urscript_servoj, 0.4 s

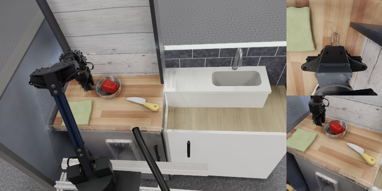R joints 20 29 4 4 55 -80, 355 129 31, 2 1 -100, 99 13 2, 22. Camera -195 -254 715, 58 20 -79, 13 -98 -15
servoj([0.3505, 0.5026, 0.0672, 0.0677, 0.9612, -1.3980])
rq_move(154)

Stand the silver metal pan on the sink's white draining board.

servoj([0.3516, 0.4653, 0.0497, 0.0621, 1.0257, -1.3915])
rq_move(255)
